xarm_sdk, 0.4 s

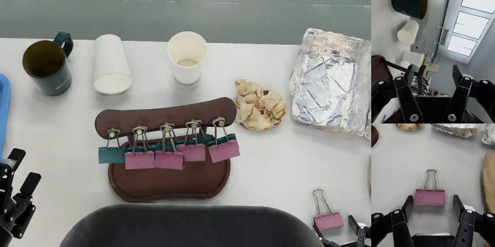R 272 -284 18, 74 21 -64, 26 -96 0, 67. L 320 249 213, 92 -31 -22, 28 16 95, 67. Camera 48 -13 1149, 35 1 -94, 2 -100 0
right.set_servo_cartesian([272.1, -283.8, 18.1, -179.9, -50.5, 15.3])
right.set_gripper_position(646)
left.set_servo_cartesian([320.2, 249.0, 212.7, 103.3, 13.4, 74.4])
left.set_gripper_position(649)

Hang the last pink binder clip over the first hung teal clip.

right.set_servo_cartesian([272.9, -282.2, 18.2, -179.7, -50.1, 15.2])
right.set_gripper_position(261)
left.set_servo_cartesian([320.2, 249.0, 212.8, 103.3, 13.5, 74.4])
